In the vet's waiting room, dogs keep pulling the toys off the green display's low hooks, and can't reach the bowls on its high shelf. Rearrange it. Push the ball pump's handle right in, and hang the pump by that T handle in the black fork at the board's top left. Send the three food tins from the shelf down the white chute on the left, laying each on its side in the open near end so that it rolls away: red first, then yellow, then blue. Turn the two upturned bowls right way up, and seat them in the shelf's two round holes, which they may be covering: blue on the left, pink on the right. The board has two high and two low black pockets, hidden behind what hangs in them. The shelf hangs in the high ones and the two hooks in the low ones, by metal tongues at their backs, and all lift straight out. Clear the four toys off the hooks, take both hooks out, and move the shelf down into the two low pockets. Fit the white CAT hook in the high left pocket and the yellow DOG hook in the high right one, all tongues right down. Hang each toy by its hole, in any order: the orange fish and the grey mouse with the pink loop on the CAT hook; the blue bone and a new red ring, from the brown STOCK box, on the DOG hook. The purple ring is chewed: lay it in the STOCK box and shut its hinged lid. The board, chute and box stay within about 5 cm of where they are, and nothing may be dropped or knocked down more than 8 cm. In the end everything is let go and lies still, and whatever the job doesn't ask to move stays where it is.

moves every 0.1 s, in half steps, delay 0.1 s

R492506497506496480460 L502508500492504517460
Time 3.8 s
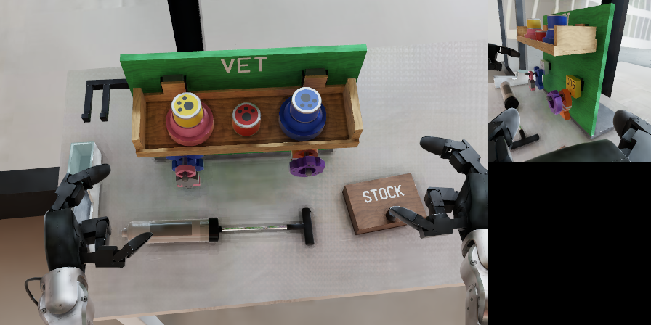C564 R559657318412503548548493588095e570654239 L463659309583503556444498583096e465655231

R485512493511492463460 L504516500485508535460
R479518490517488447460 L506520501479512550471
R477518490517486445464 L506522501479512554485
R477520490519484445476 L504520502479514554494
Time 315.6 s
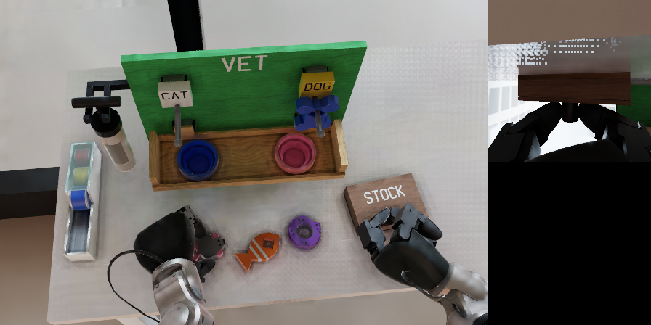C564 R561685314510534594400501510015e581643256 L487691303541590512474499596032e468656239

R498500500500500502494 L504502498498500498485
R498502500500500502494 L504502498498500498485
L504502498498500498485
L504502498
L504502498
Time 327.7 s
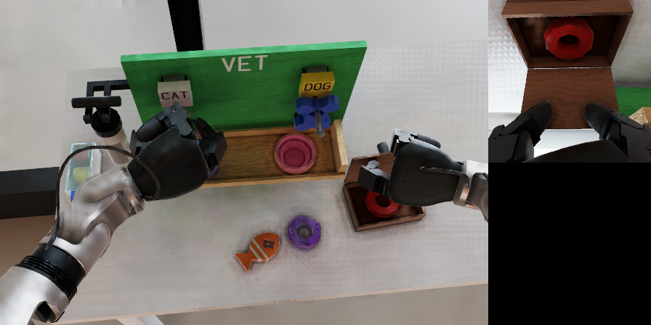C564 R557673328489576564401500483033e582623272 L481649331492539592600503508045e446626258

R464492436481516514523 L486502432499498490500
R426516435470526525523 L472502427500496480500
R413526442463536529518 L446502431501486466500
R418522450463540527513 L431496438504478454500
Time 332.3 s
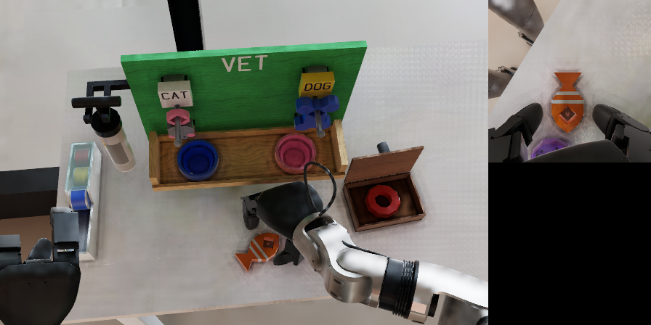C564 R511687303472594479440500580052e565643270 L445648296477543587548427548046e439625224

R496520496
R495520493
R495518493
R494514495
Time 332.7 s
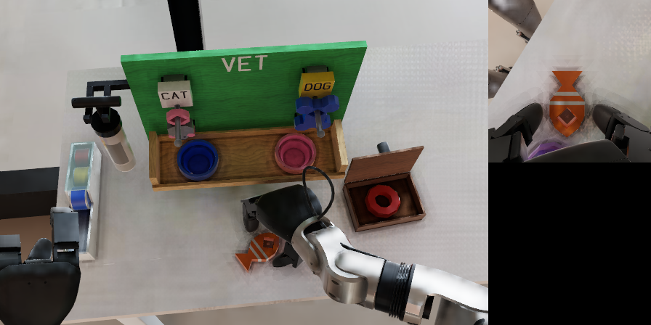C564 R510691303472594479440500580052e564644269 L445648296477543587548427548046e439625224

R496512496500498498484
R496508496500498498484
R496506496500496500468
R496504496500496500473
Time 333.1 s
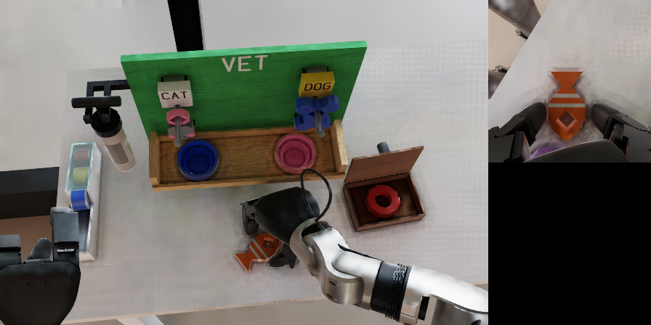C564 R510692303473594479440500580041e563645269 L445648296477543587548427548046e439625224

R496502496500496500483
R498502496500498500483
R497502494500498500483
R496502496
R498502496
R498502496
R497502494
R497502494
R498502496
R498502496
R497502494
R497502494
R496502496
R496502496
R498502496
R497502494
R497502494
R498502496
R498502496
R497502494
R496502496
R498502496
R499502494
R497502494
R496502496
R498502496
R498502496
R496502496
R492476495506494497490
R490450497513490493490
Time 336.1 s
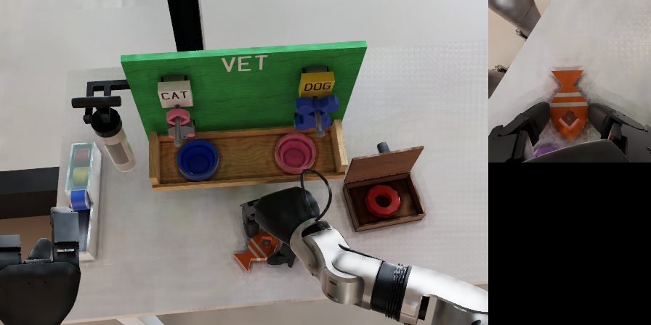C564 R510692303473594479440500580037e563644269 L445648296477543587548427548046e439625224

R476438502528480484490
R467444505538474477490
R465454507545470472490
R466456503547468470490
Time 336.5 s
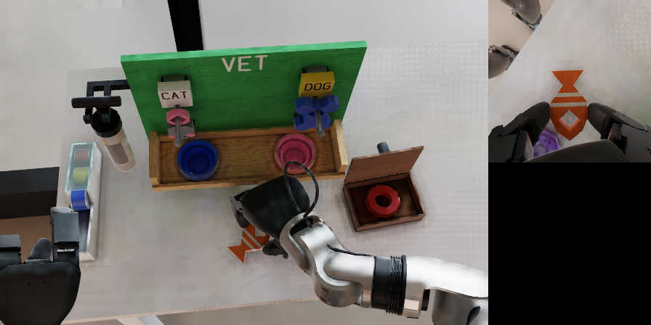C564 R507682305484598493431494572037e562641273 L445648296477543587548427548046e439625224

R467456505549470470490
R469456507549470470490
R469456509549470472490
R469456507549468472490
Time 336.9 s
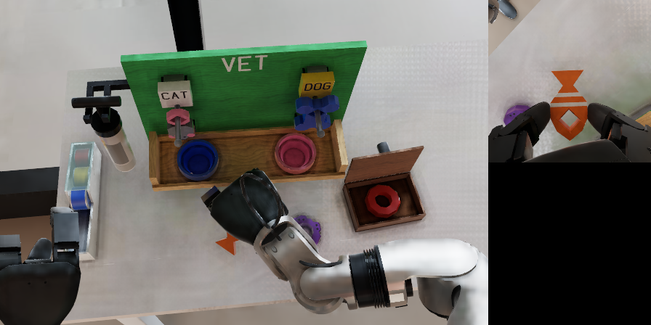C564 R501674306500598520418489556037e556635279 L445648296477543587548427548046e439625224

R471456507549470472490
R471456509549470472490
R473456514549470472490
R474456516549472472490
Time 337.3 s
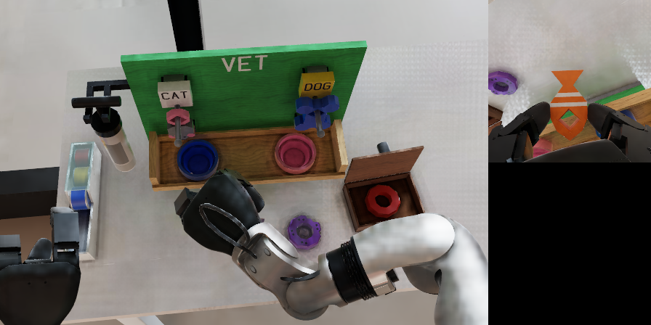C564 R495666308509588547407491535037e550628283 L445648296477543587548427548046e439625224

R472456516551472472490
R472454516551470472490
R474454520551470470490
R474454520551472470490
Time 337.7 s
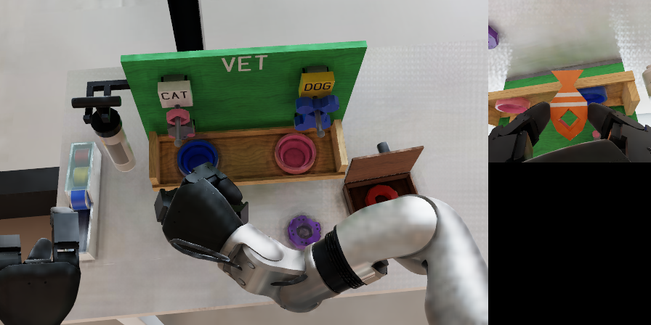C564 R490658310511569572401499516037e544621285 L445648296477543587548427548046e439625224

R474456520551474472490
R476456522551476474490
R478456522546478476490
R478458522544478478490
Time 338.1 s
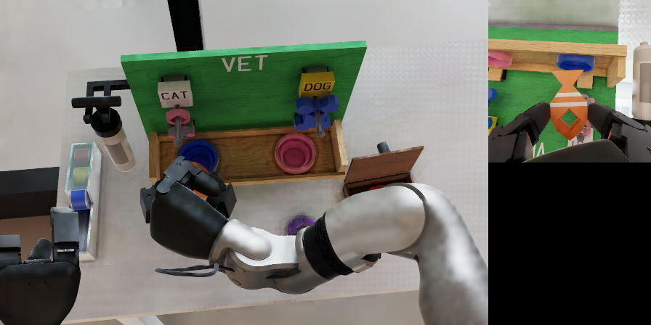C564 R486650314505540591401514500037e540614286 L445648296477543587548427548046e439625224

R486472517529486487490
R493486511517494493490
R497494506506498499490
R499492506
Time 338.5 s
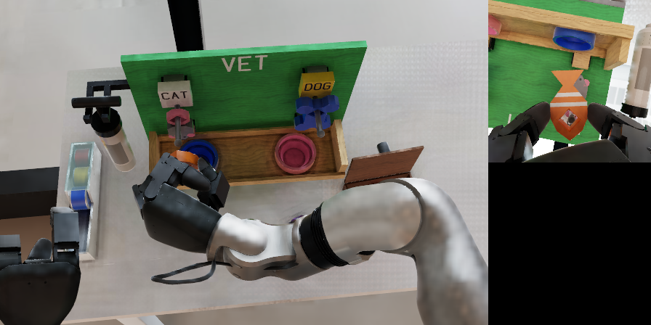C564 R484647315502530595402520495037e539612285 L445648296477543587548427548046e439625224

R500494504
R499494506
R499494506
R499494506
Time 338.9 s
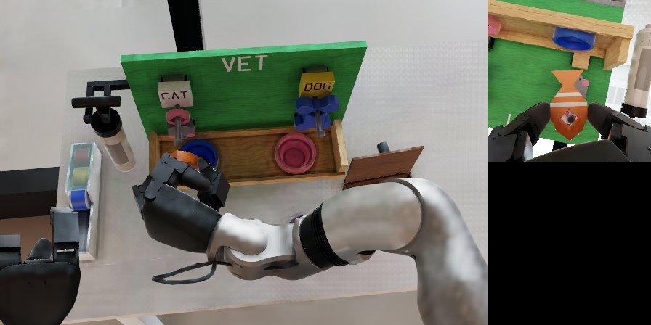C564 R484647315501530595402520495037e539611286 L445648296477543587548427548046e439625224

R499492506
R499494506
R499494506
R499492506
R499492506
R499492506
R499492506
R499492506
R500494504
R500496504
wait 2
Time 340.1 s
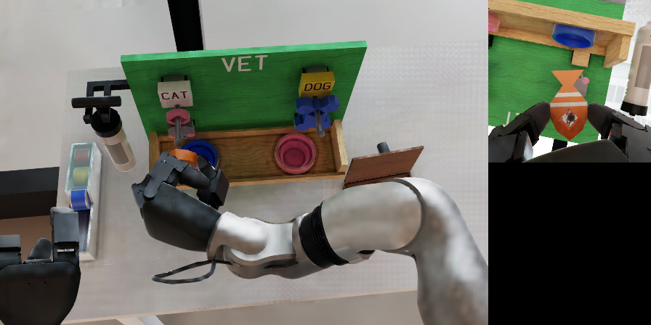C564 R484646316501529596402520495037e539611286 L445648296477543587548427548046e439625224

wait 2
R499498506
R497500512
R497500516500500498490
R498500518
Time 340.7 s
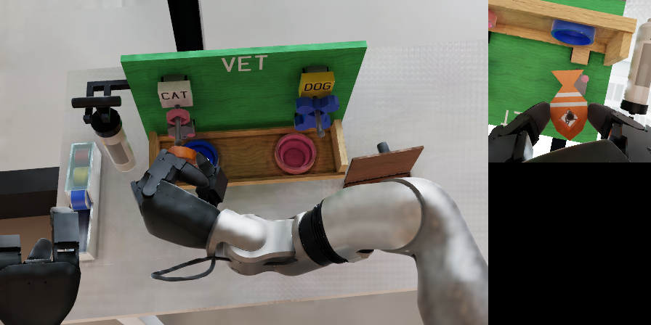C564 R483646317500527596402520494037e539611286 L445648296477543587548427548046e439625224

R499502514
R501502516
R500502518
R503502516
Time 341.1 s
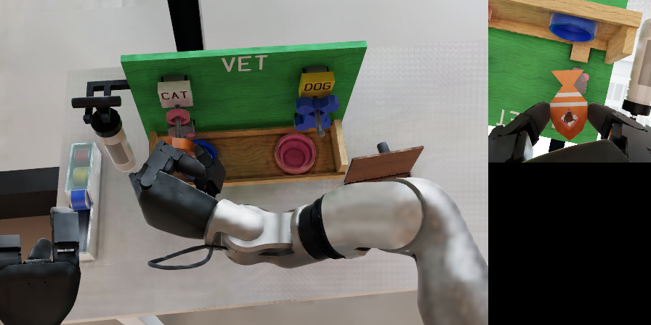C564 R483646320500527596402521494037e539611285 L445648296477543587548427548046e439625224

R503502516
R503502516
R502504520
R503502516
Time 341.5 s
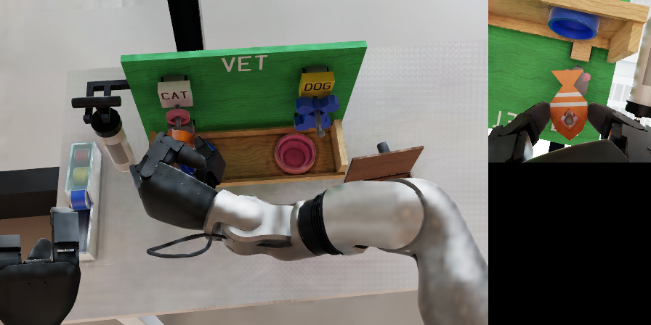C564 R483645322500527596402521494037e539612286 L445648296477543587548427548046e439625224

R503508516
R501512512
R503512510
R500506504498502500522
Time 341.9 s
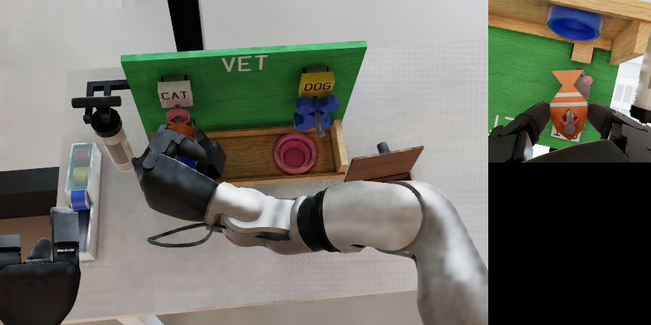C564 R483646325501527596402521495037e539613285 L445648296477543587548427548046e439625224

R500504502498500500522
R500504500498502502515
R502504500498502502512
R502502502498502502509
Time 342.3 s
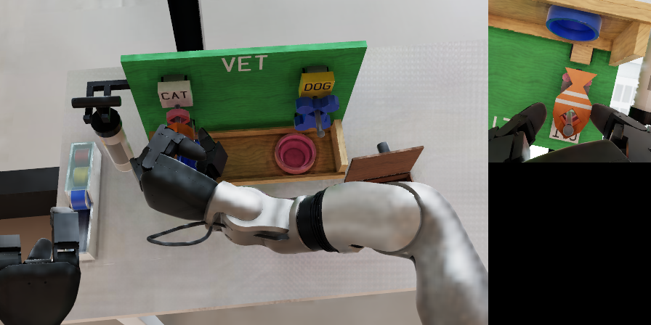C564 R483647325500527596403522494046e539614285 L445648296477543587548427548046e439625224

R502502500498502502507
R502502500498502502506
R502504500498502500506
R502504500498502502505
R502504500498502502505
R502504500498502500505
R502502500498502500505
R502502500498502500505
R510506477496502502511
R518512451492502501511
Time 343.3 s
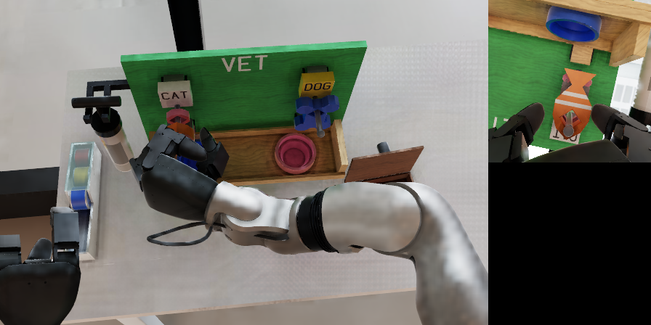C564 R483647325501528596402521495050e540614285 L445648296477543587548427548046e439625224

R551532446482500504509
R582550455471500507507
R606564465467504511506
R604564463465502511506
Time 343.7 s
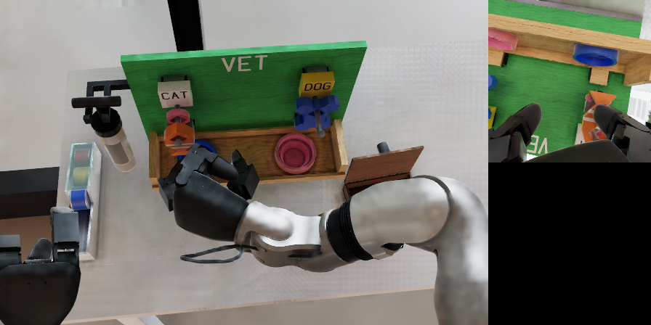C564 R495653319504538592402518496054e548614286 L445648296477543587548427548046e439625224

R603562467467502511506
R603560471467504511505
R605560473465508513505
R606560478463512513505
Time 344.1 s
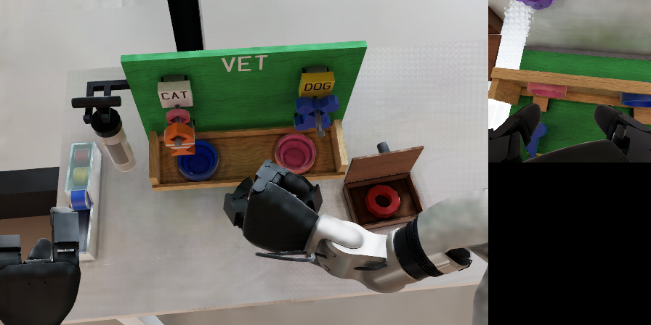C564 R515663316505555583401512498055e565617284 L445648296477543587548427548046e439625224

R610560486461514512505
R607560490461516514505
R608558500456522516505
R608558508454528516505
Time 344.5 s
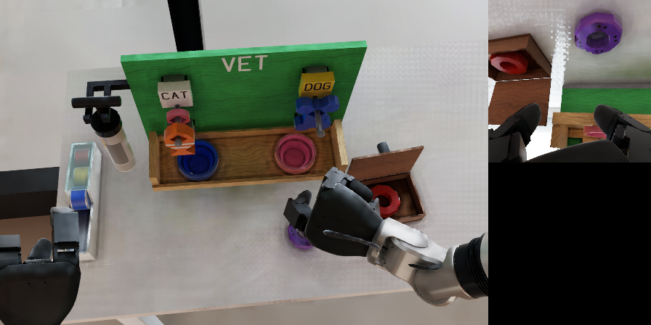C564 R536673314509572569400505507055e579618277 L445648296477543587548427548046e439625224

R597550519452530518505
R588546524452532518505
R570536528456532518505
R558530527461532514505
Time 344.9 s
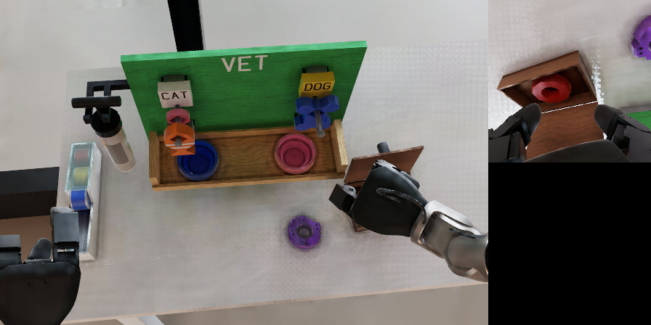C564 R553681318512588546403501523056e583618274 L445648296477543587548427548046e439625224

R533518515475522510500
R514510503487512507500
R504504498496504504500
R502504496
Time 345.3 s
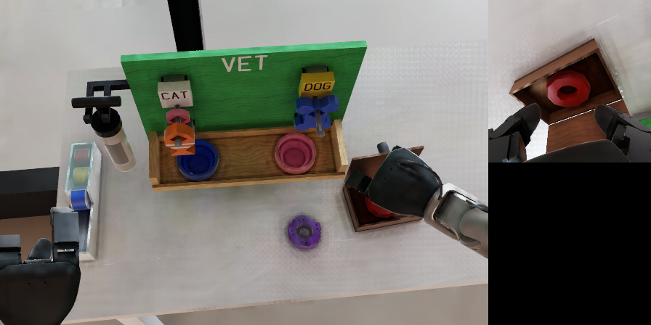C564 R558683322512593533406500533056e582618275 L445648296477543587548427548046e439625224

R501506494
R501506494
R501506494
R501506494
R501506494
R501506494
R501506494
R501506494
R500504496
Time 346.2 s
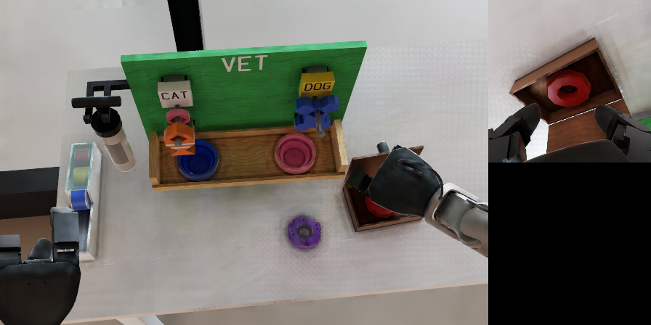C564 R558684321512594533406500534056e582618275 L445648296477543587548427548046e439625224

R500504496
hold
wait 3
R498512498
R498522498
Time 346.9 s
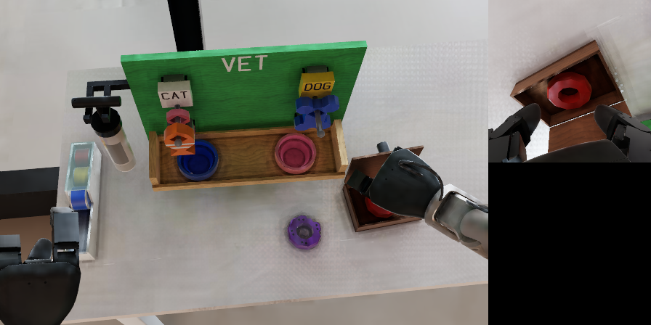C564 R558685321511594532406500534056e582620275 L445648296477543587548427548046e439625224

R500524500
R504518504
R504508504
R506508505
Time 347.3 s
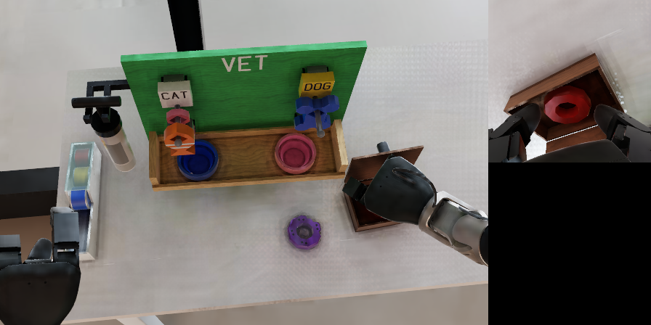C564 R557689320511594531406500534056e580622275 L445648296477543587548427548046e439625224

R504510502
R504514502
R502514502
R504510500500502500474
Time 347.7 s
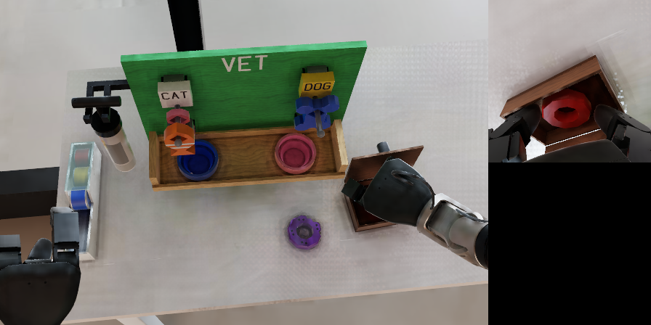C564 R557690320511594533406499534056e579624275 L445648296477543587548427548046e439625224

R504506498498502500474
R502504496498500500482
R500504496498500500485
R500504496498500500485
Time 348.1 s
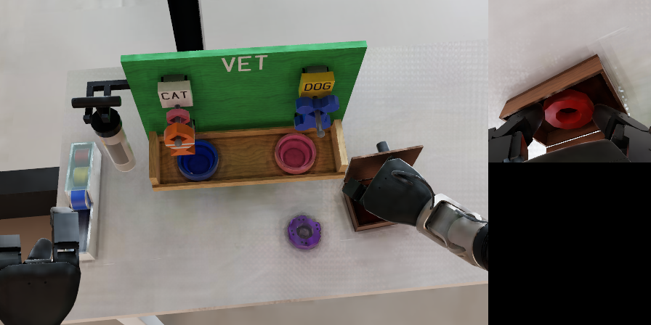C564 R558691321511594533406499535051e579625275 L445648296477543587548427548046e439625224

R502504496498500498485
R500504496
R500504496
R502504496
R502504496
R500504496
R500504496
R500504496
R502504496
R502504496
R500504496
R500504496
R500504496
R500504496
R500480496
R500456496
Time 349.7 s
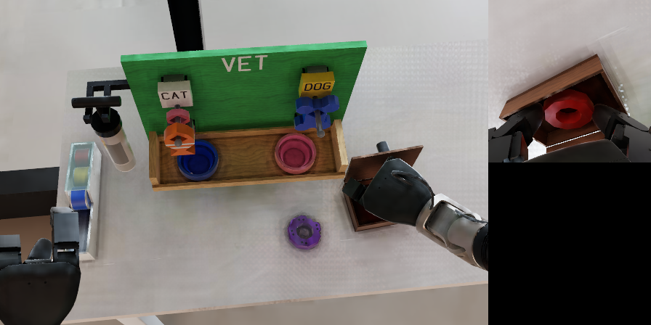C564 R558691321512594533406499535051e579624275 L445648296477543587548427548046e439625224

R489446493512498503490
R479450490528496507490
R469454485543498510490
R463450485553500511490
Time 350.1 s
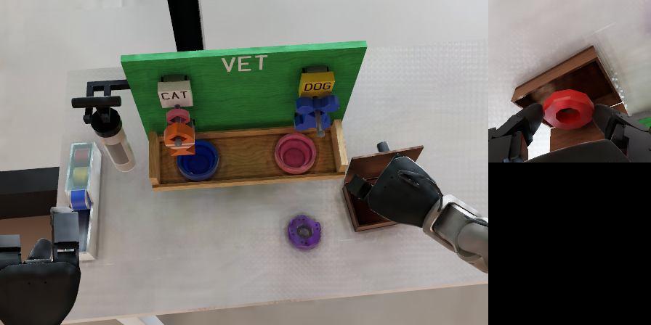C564 R557683319510591540407495535051e584620273 L445648296477543587548427548046e439625224

R461444486561502514490
R461440490563502514490
R463438493563502514490
R459438490563502514490
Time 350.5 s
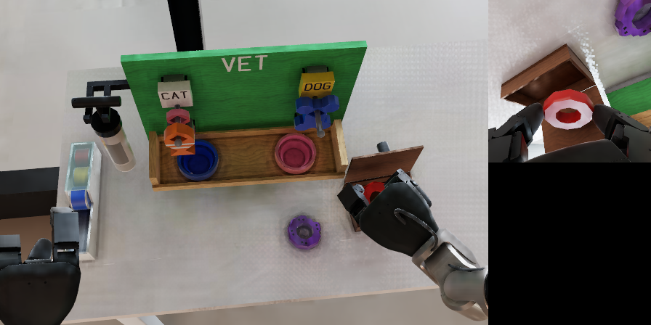C564 R551677316506575566408478533051e585624269 L445648296477543587548427548046e439625224

R461436490563504514490
R461436490565506514490
R460434494565508514490
R462434497563510512490
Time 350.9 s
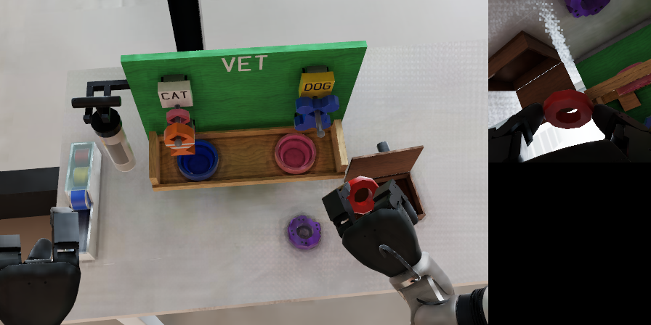C564 R544668314503549587412460525051e581633267 L445648296477543587548427548046e439625224

R466434499559510511490
R468438499553510509490e466546481
R461432507553512511490
R451422514559512511490
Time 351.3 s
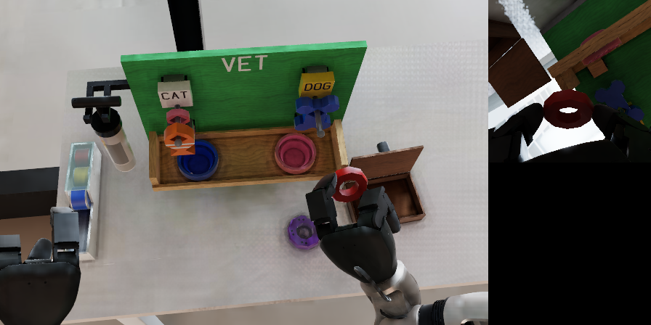C564 R537659314507519598417447516050e573642266 L445648296477543587548427548046e439625224

R450420522555512509490
R462428525546516506490
R478454516528510503490
R489476507514504501490
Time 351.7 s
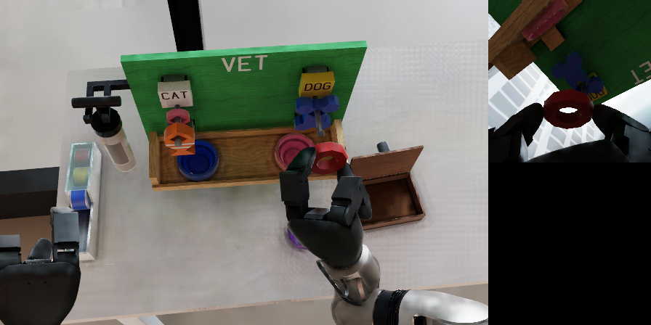C564 R528647318515492599421439506050e563648265 L445648296477543587548427548046e439625224

R498490500506500499490
R492494495
R492494495
R492494495
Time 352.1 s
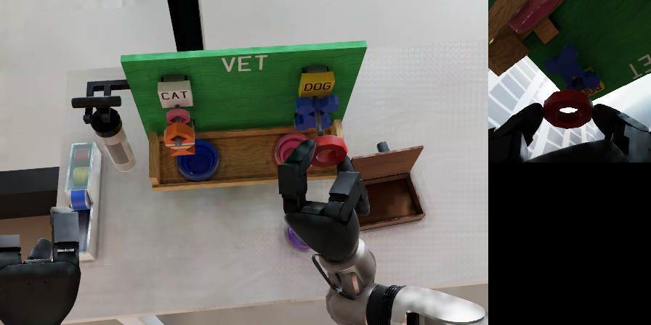C564 R529645319517488598421439506050e561648265 L445648296477543587548427548046e439625224

R492494495
R492494495
R492494495
R492494495
R492494495
R492494495
R492494495
R492494495
R492496495
R494496497
R496498498
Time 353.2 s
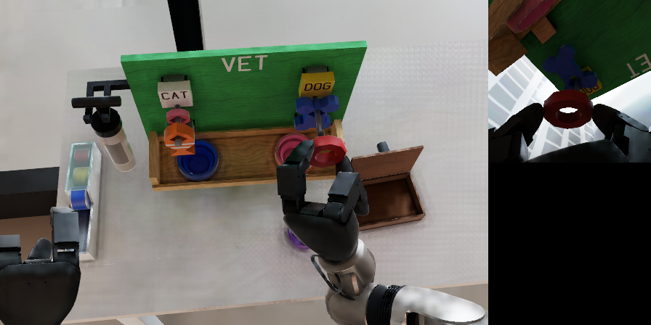C564 R528645318516487598421439505050e561648266 L445648296477543587548427548046e439625224

hold
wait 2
R497498506500498502490
R499496512500496500490
R500498518
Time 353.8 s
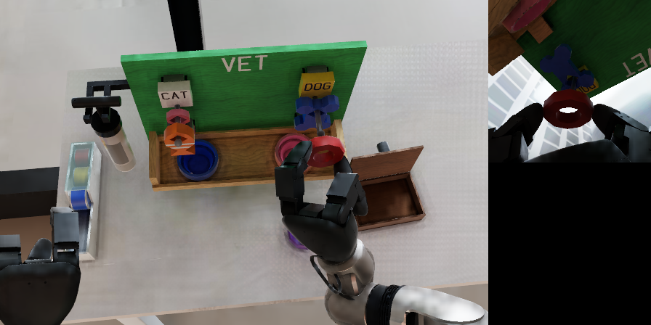C564 R527644318514486598421439503050e561648266 L445648296477543587548427548046e439625224

R503498516
R502498518e495510488
R500498518500500500490e493510487
R502498520
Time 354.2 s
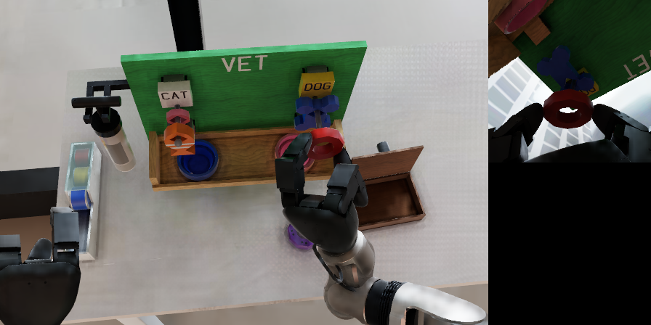C564 R527644321514487598421439503050e561648265 L445648296477543587548427548046e439625224

R500496518
R502502518
R502502518
R502500520
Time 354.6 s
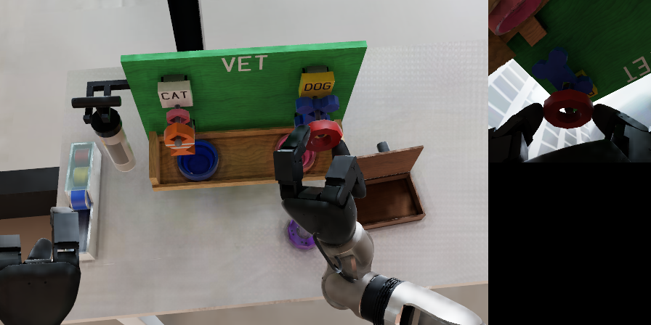C564 R527644324513486598421439502050e559649265 L445648296477543587548427548046e439625224

R501500516
R503502516e488504497
R502504518e486504497
R502506518
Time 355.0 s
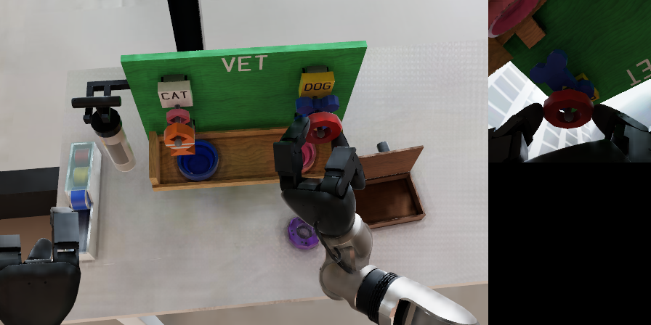C564 R527643327514486598421439502050e557649266 L445648296477543587548427548046e439625224

R501510512
R503514508
R504514504
R504508504498500502524
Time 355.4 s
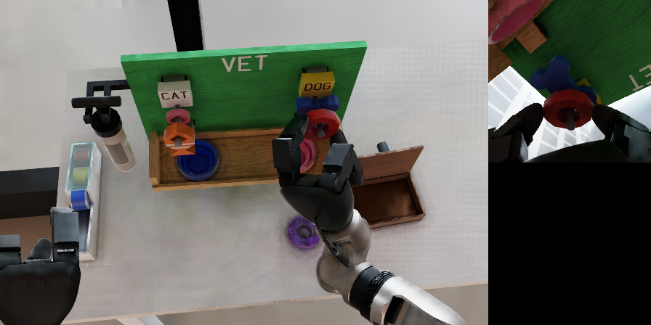C564 R527645328513485598420439502050e555649265 L445648296477543587548427548046e439625224

R502504502498498502524
R500502502498498502517
R500502502498500502512
R500502500500500502509
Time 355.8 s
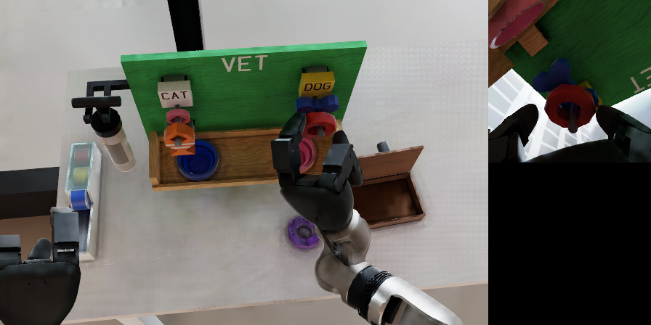C564 R527646328513486598421439502061e554649265 L445648296477543587548427548046e439625224

R502502500500500502507
R502502502498500502506
R500502502498500500506
R500502502498500502505
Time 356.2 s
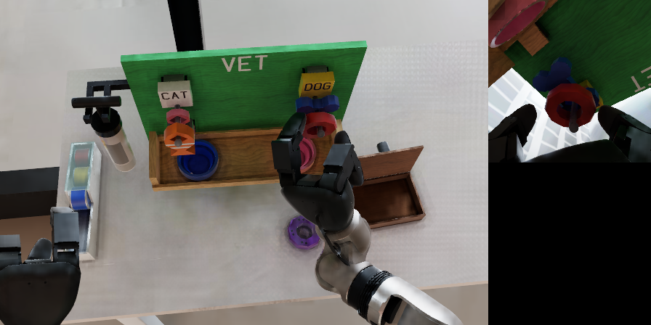C564 R527645328513486598421439502064e554649265 L445648296477543587548427548046e439625224

R498502500498498502505
R498502500498498502505
R498502500498498502505
R500502500498500500505
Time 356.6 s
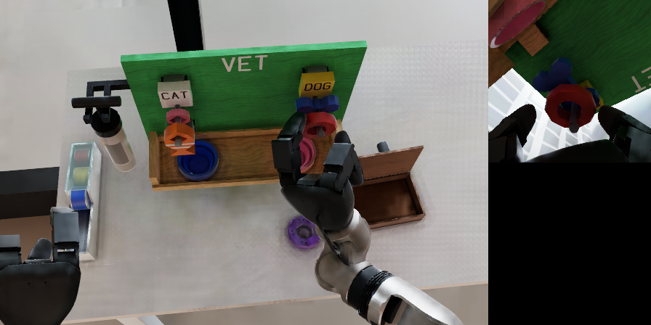C564 R527645328513486598421439502064e554649265 L445648296477543587548427548046e439625224

R500502500498500500505
R498502500500500500505
R498502500500500500505
R500502500500500500505
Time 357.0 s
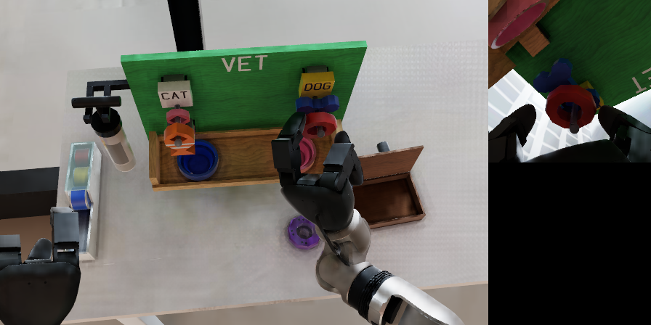C564 R527646328513486598421439502065e554649265 L445648296477543587548427548046e439625224

hold
hold
hold
hold
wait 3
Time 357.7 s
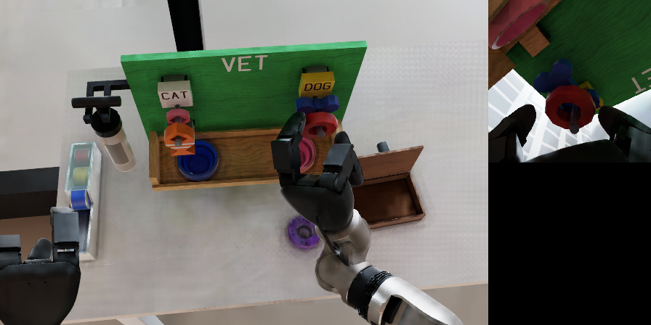C564 R527646328513486598421439502065e556649265 L445648296477543587548427548046e439625224

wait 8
R502502478498498500500
R506506454494498497500
R498514452485490491505
R491520465475486488505
R488530477465482487505
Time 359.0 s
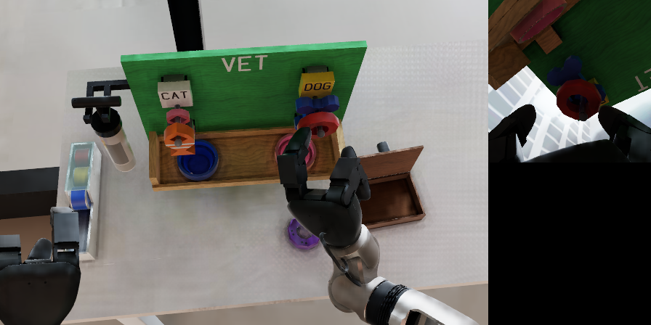C564 R529648323511493599419442505065e562650262 L445648296477543587548427548046e439625224

R488538479461480484505
R490542479461480484505
R490542481461482484505
R492540481461484484505
